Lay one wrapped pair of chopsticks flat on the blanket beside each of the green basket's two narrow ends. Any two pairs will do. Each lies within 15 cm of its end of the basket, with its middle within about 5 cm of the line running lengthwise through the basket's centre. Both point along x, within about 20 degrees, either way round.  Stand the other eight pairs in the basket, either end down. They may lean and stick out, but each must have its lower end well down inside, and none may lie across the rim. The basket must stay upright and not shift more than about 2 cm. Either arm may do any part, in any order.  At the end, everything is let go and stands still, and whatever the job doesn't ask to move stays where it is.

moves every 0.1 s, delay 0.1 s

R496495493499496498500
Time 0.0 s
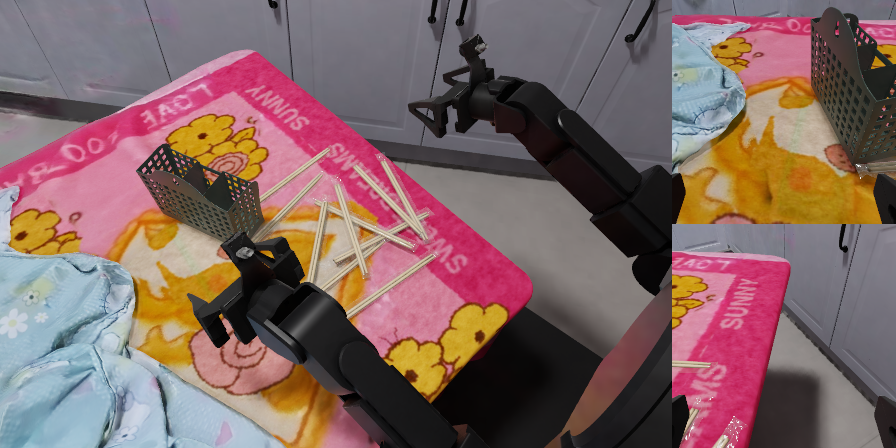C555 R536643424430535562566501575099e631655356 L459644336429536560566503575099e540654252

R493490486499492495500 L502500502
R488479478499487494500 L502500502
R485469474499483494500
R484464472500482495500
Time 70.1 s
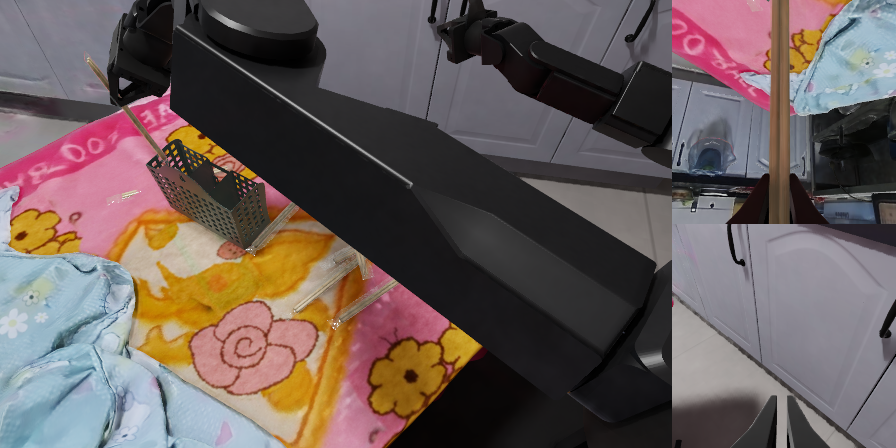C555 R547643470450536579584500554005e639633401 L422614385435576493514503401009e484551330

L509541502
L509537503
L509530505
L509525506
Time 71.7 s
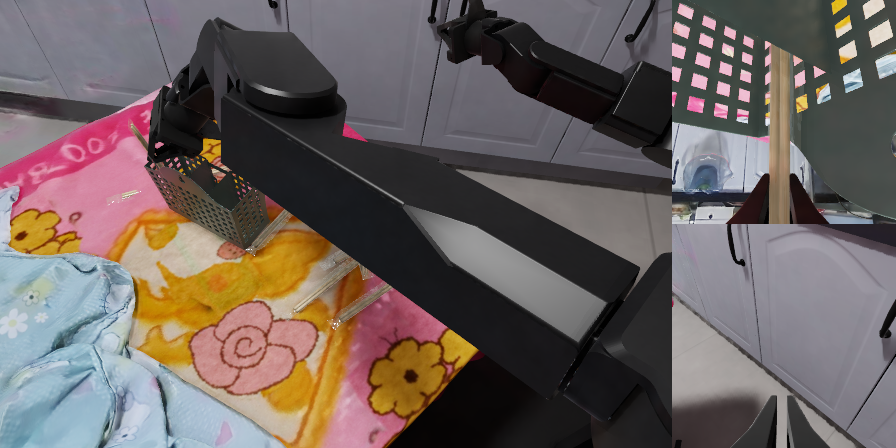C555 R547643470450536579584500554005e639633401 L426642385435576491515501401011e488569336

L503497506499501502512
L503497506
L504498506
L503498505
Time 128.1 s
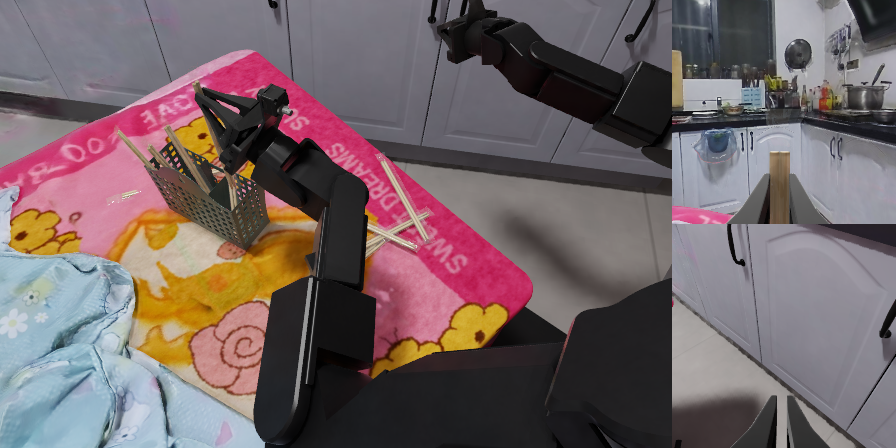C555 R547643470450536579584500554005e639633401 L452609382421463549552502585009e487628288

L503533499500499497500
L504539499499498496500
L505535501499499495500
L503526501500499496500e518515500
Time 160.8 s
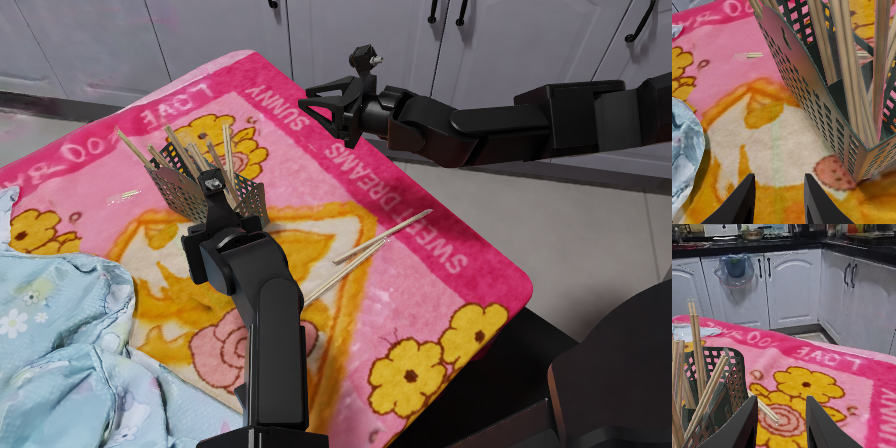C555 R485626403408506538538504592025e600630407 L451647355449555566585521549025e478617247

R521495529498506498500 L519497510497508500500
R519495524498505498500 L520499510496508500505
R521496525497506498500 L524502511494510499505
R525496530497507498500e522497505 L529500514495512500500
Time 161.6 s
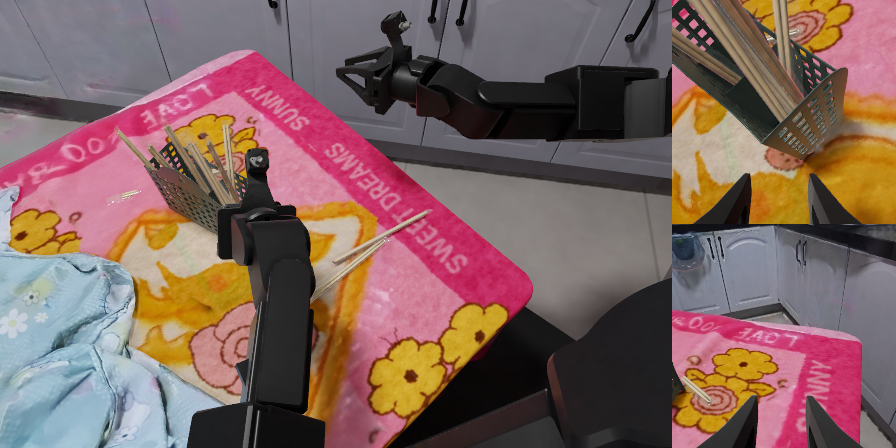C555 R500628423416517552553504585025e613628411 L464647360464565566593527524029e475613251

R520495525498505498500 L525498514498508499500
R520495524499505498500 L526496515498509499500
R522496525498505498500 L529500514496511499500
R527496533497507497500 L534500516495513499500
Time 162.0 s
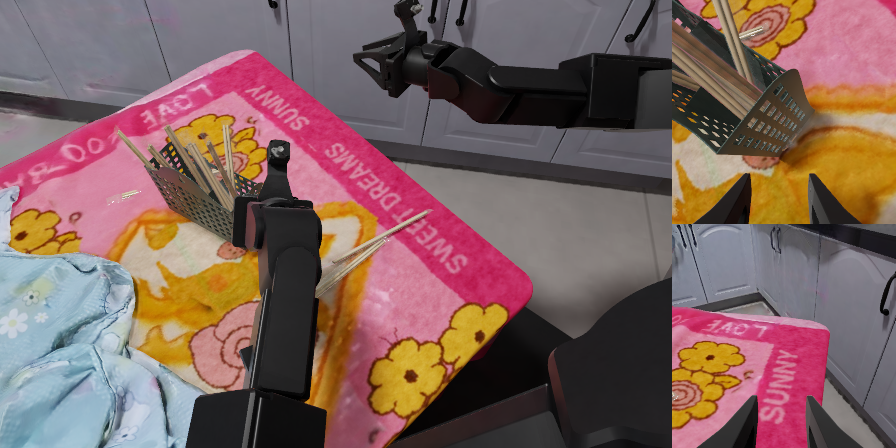C555 R507628432421522557559503581025e618625414 L471647363471570565595528512029e474613255

R522495526498506498500 L528499514497509499500
R519494523499505499500 L526498513497509499500
R522496525498506497500 L530500512495511498500
R528496533497508496500 L533499515495512498500
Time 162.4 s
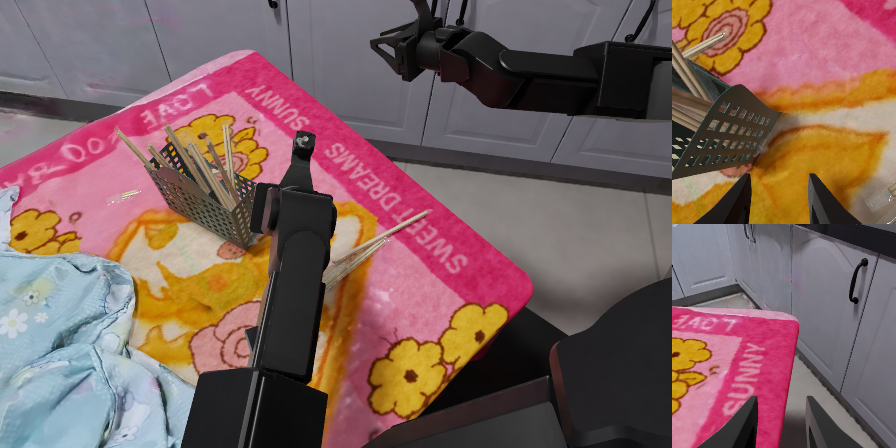C555 R515629442427527563566502575025e624622416 L479648366479575562596528499029e472612259

R521494526498506498500e514495502 L526499514498509499500
R519494525499506499500e512496501 L525501512497509499500
R524497528499507497500 L528502510495510499500
R527499533498508496500 L532500514495512499500
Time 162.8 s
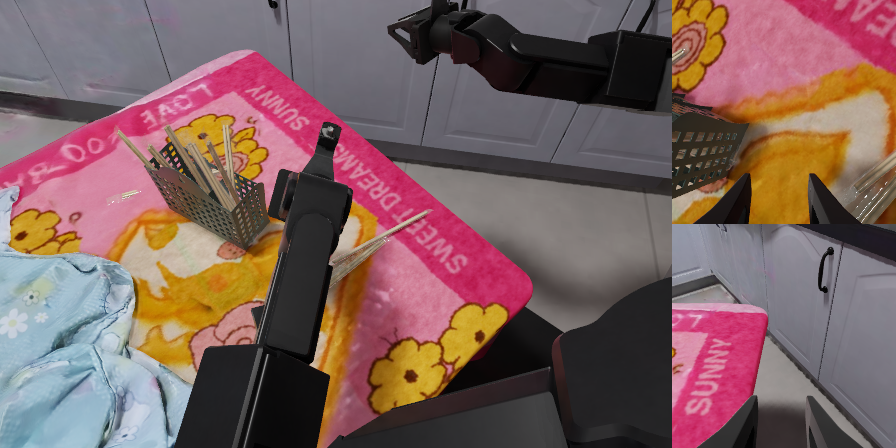C555 R523628450433532567571502570025e629620417 L487648369487579560595527485029e471611265

R523496529499507497500 L525500512496509499500
R512496516499503499500 L527503512494510500500
R503495505 L535505513491514499500e504503531
R502495505 L531502514495511499500e504504527
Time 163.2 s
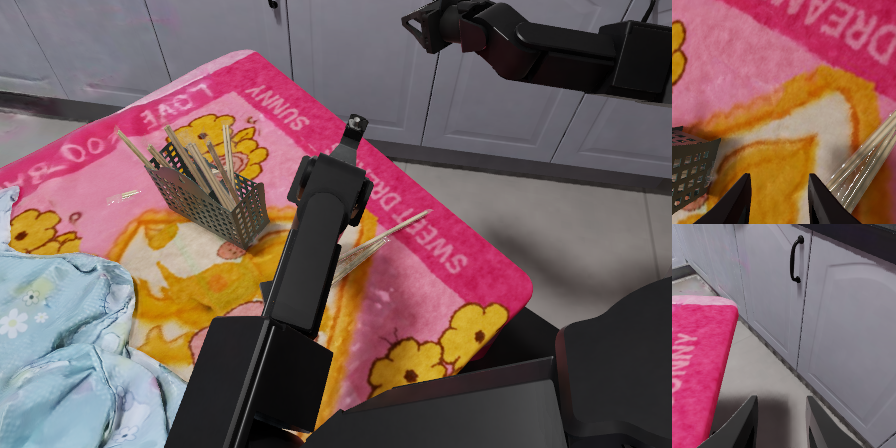C555 R529629458439536571576499565025e632617418 L496648371495585553592525470029e471610272

R502494505 L532501515496511499505
R502495505 L534505511491514500505
R502495505 L524504511494510500500
R502495505 L531502515495512499500
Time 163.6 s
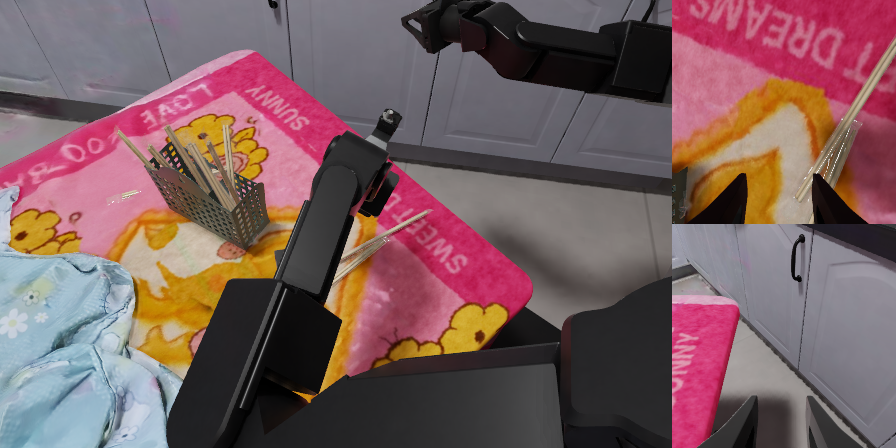C555 R529629458439537570576500566025e632617418 L507649375503589545586520453034e472610282

R501496503 L533508510491515500500
R500498501 L536511514490516501500
L542510516490517499500e508485549
L536516512489517500500e509482546
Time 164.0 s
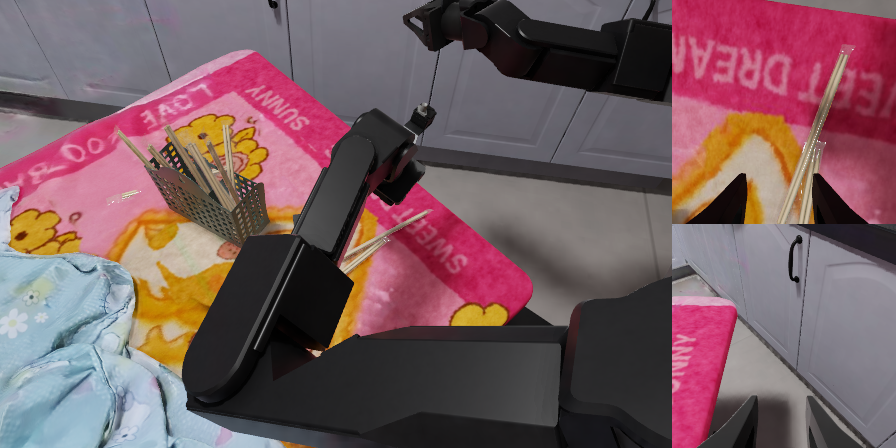C555 R530629458439537571576500565025e632617418 L519652379512594533575513435034e474608294

L526520510490517503500
L523527509490514501500
L520530507491511500500
L514526506493508501500e513494527
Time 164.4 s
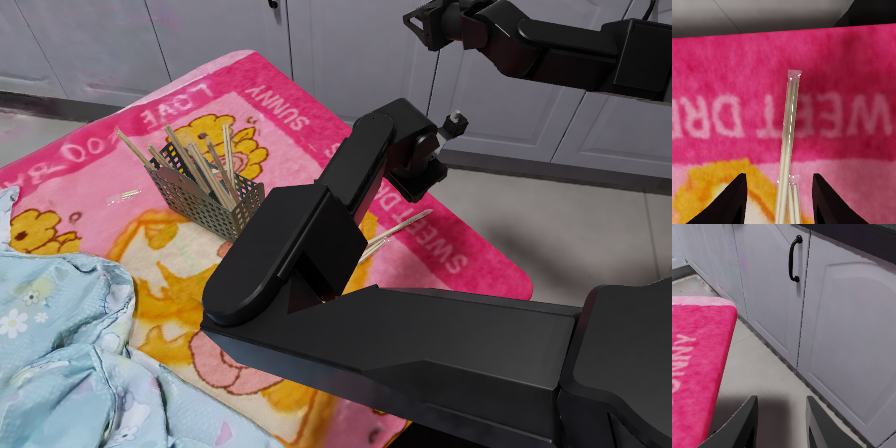C555 R530629458439537570576500565025e632617418 L528659381516597517558504419034e477603308

L509521505496504500500e509495518
L505517504499502501500
L505516502
L508515500
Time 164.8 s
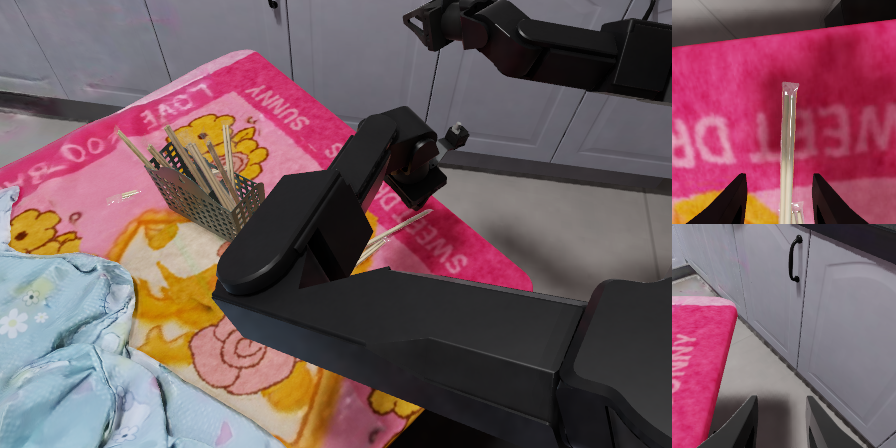C555 R530629458439537570576500565025e632617418 L529666383516598513555502417034e480602314

L511514499
L512514499498502499500
L512513500
L511513500
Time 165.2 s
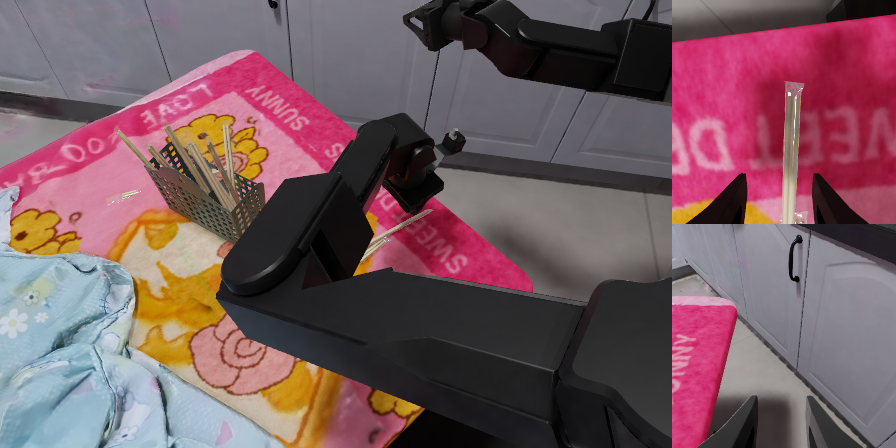C555 R530629458439537570576500565025e632617418 L529670383516598512555502417034e480603314

L512513499
L512510498
L511506499
L511504500
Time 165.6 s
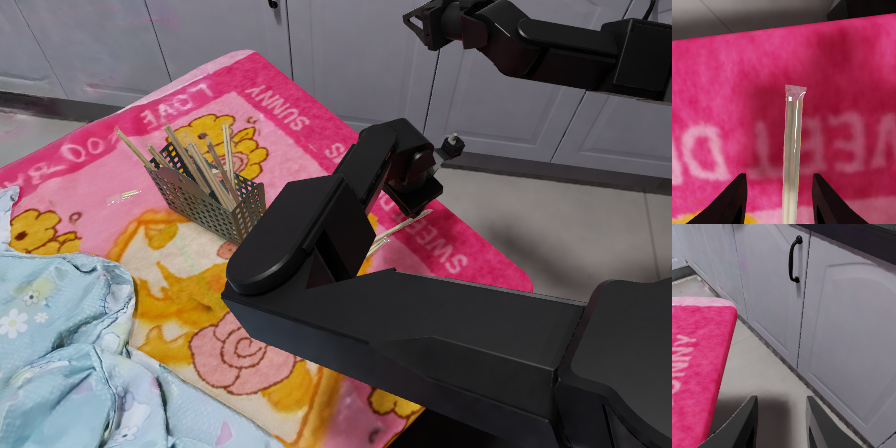C555 R530628459439536571576500565025e632616418 L529672383515598512555502417034e481604315

L511504500
L511504500
L511504500
L508503499
L504502499
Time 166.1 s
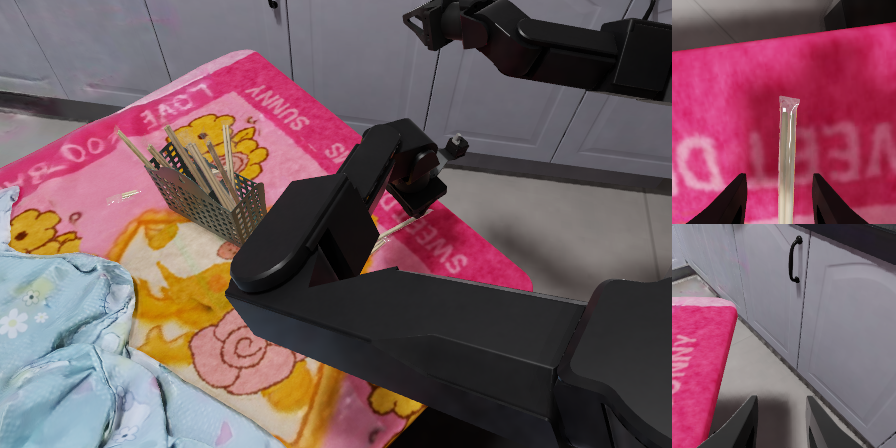C555 R530628459439536571576500565025e632616418 L531673383516598512554501416034e482605315

hold
hold
L502507501
L504512502500501500500
L504515501
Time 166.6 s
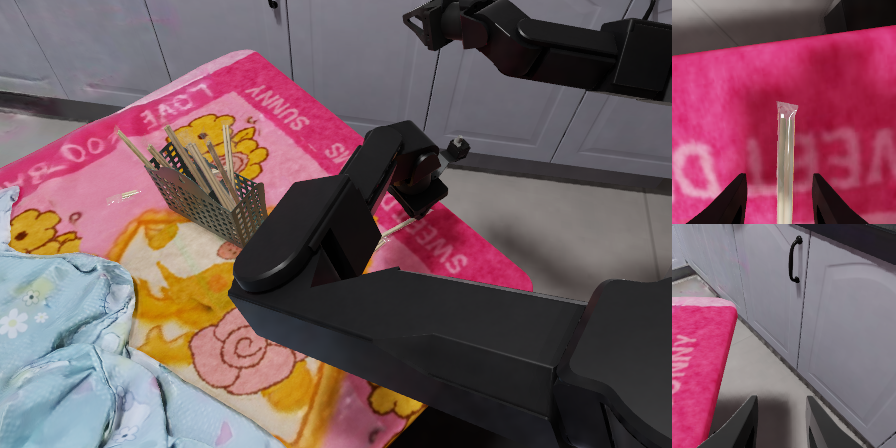C555 R530628459439536571576500565025e632616418 L532674384516598512554501416034e483605316

L503514501
L501511501
L501510500
L501507500
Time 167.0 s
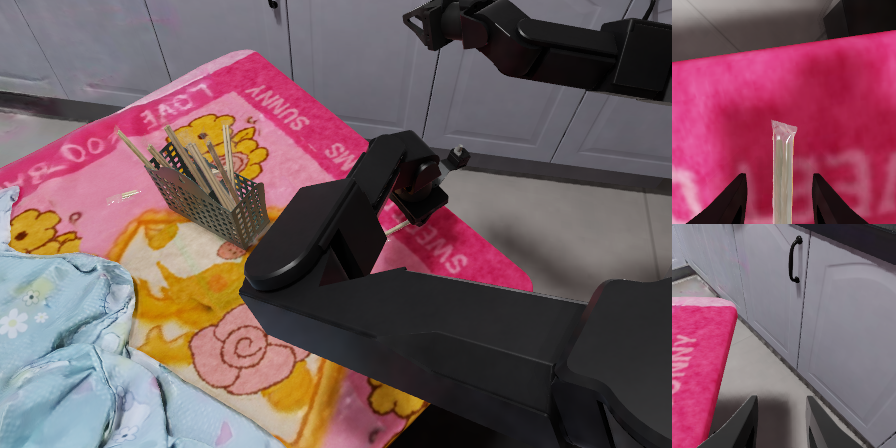C555 R530628459439536571576500565025e632616418 L533679384516598511553501415034e485607317

L501506500
L501506500500500500495
L501505499499500500495
L500505499499499500492
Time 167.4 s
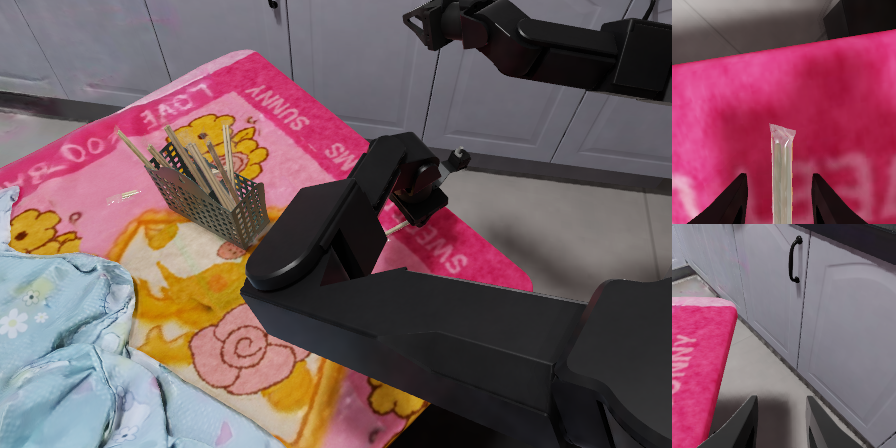C555 R530628459439536571576500565025e632616418 L533680384517598511552501414032e485608317

L500505500499499500492
L499505500499499500492
L498505500499498500492
L497505499499498500492
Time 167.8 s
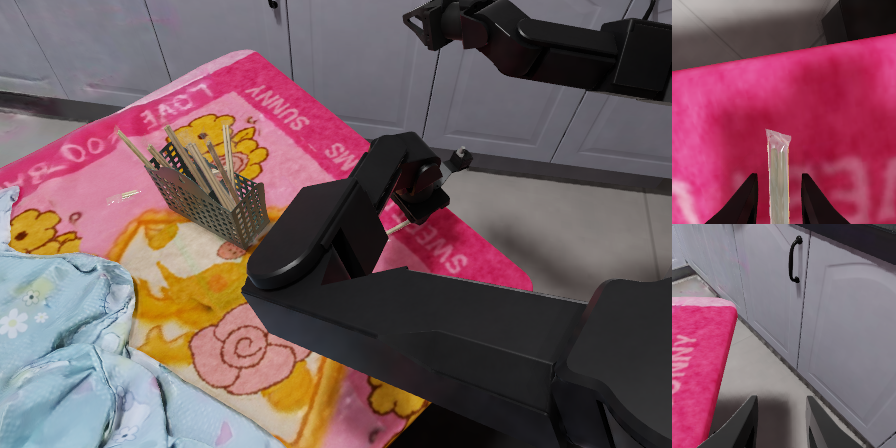C555 R530628459439536571576500565025e632616418 L534680384517598511551501414021e486608318

L497505498499499501492
L496505498499499501493
L496504498499499501494
L496505498499498501495
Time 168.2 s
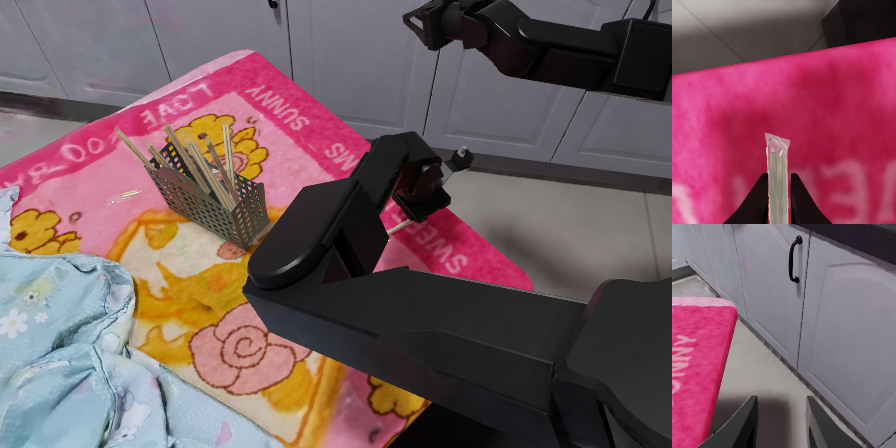C555 R530628459439536571576500565025e632616418 L534680384518598511551501414010e486608318

L496504499499498501495
L496504498499499500495
L496504498499499500495
L495504498499499501506
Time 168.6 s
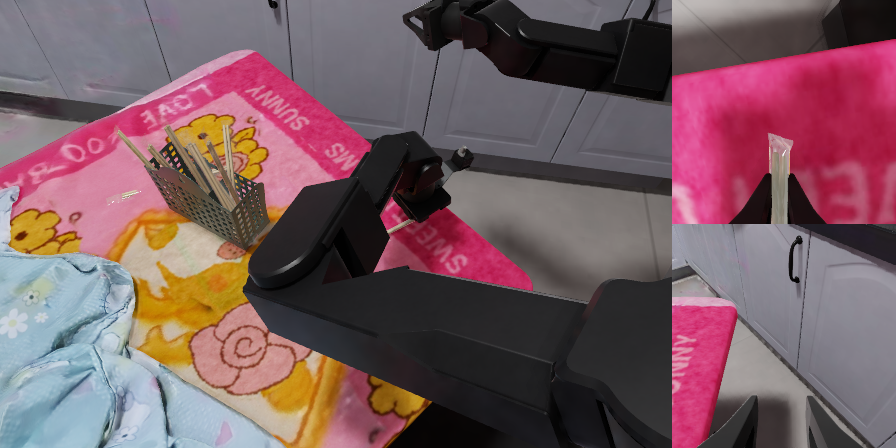C555 R530628459439536571576500565025e632616418 L534680384517598511551501414008e486608318

L494494497
L493484497
L493467497
L495452500
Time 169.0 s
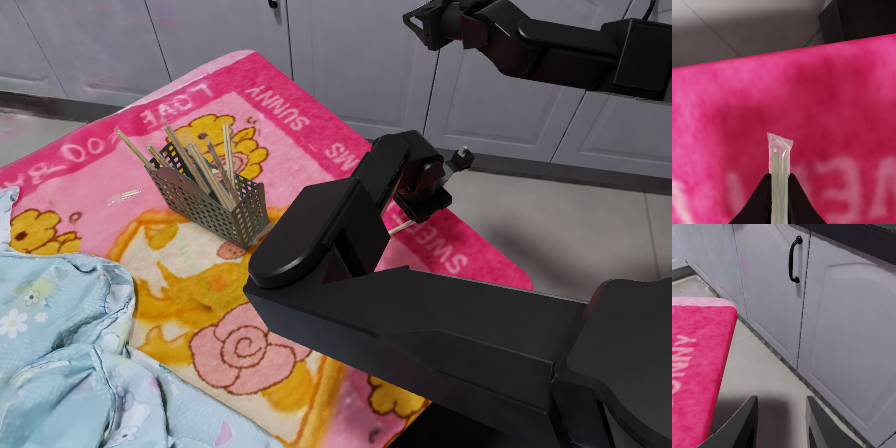C555 R530628459439536571576500565025e632616418 L535679383517598508552498415008e486607318

L490460504504500500500
L490478504504499500500
L494492501
L495494499
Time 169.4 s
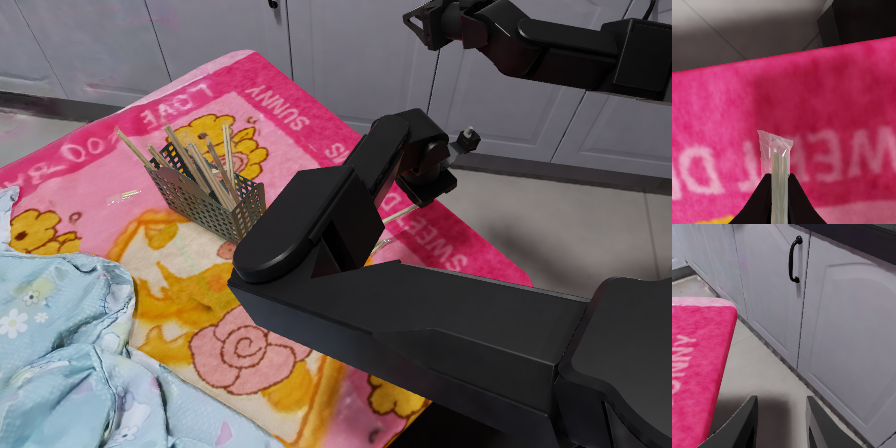C555 R530628459439536571576500565025e632616418 L534669384517598510552500414008e483603317

L494494499
L494494499
L495495501
L498496501
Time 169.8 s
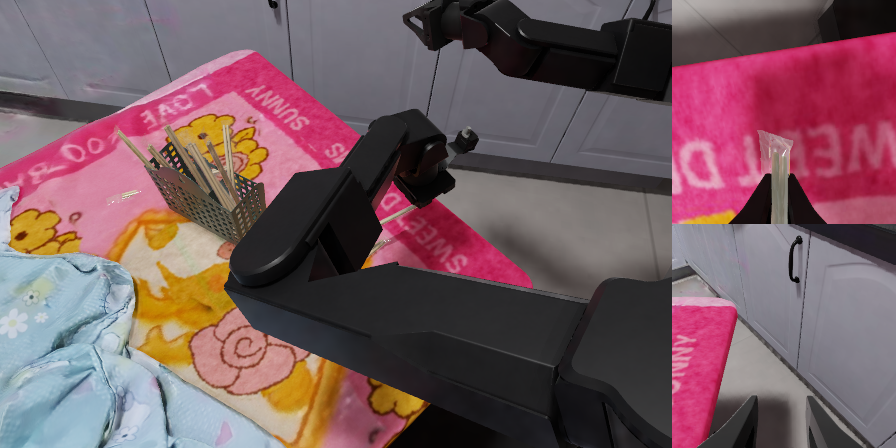C555 R530628459439536571576500565025e632616418 L533668383517598511552500415008e482603316

L500497501
L500498501
L499499501
L499499500
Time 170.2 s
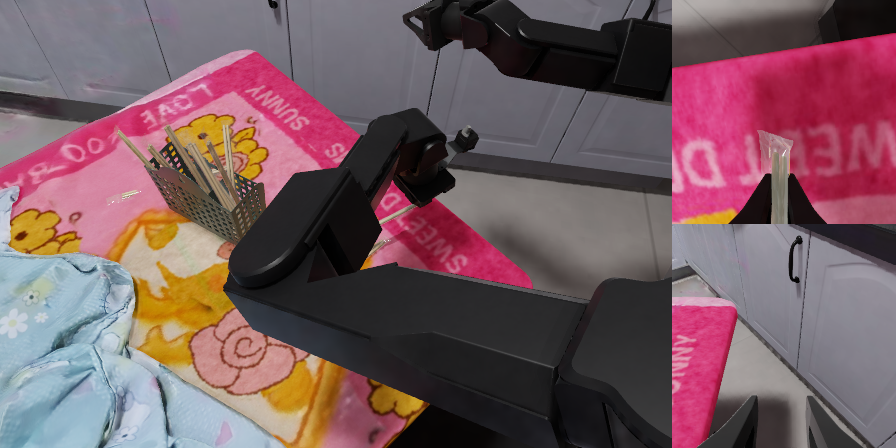C555 R530628459439536571576500565025e632616418 L533668383517598511552500415008e481603315

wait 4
L495488501503499497500
L492476501507497493500
L480463502511495490500
L475458502513495488500
L469456503514494488500
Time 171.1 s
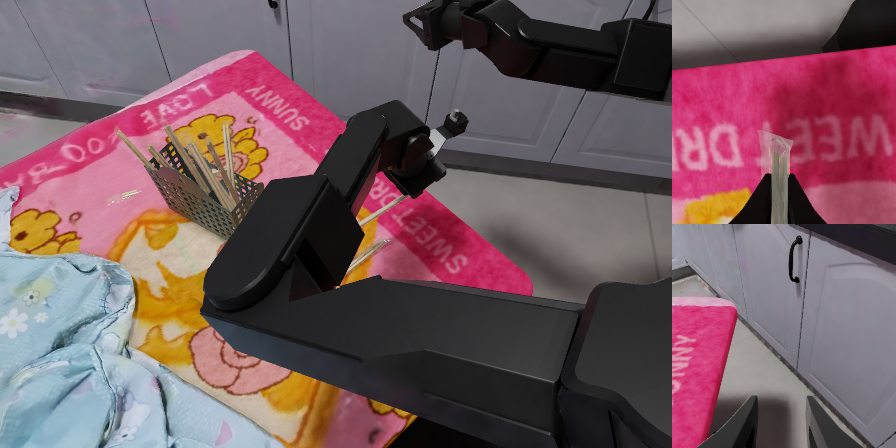C555 R530628459439536571576500565025e632616418 L529658384528594522557503418008e476601308

L467457502514494488500
L465460502514494488500
L462461502514493488500
L461462501514493488500e490499466
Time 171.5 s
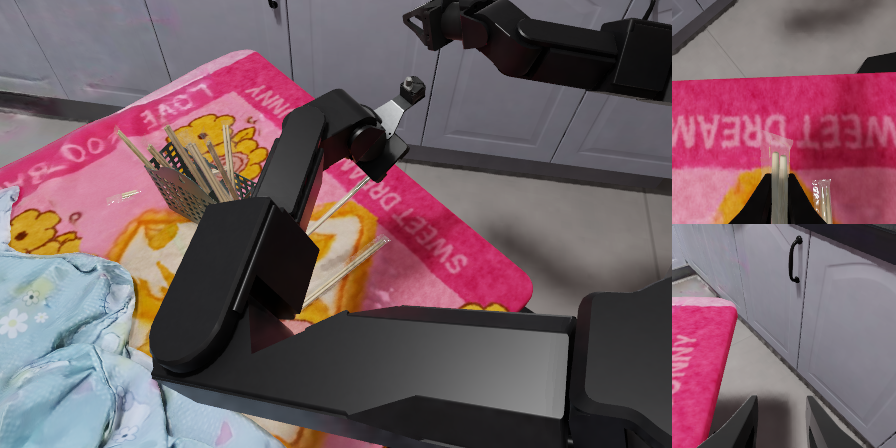C555 R530628459439536571576500565025e632616418 L516640385541580543564508423008e468597294

L459462501513492488500e493500469
L458464502513491487500
L458472499512492488500
L457474498511491487500
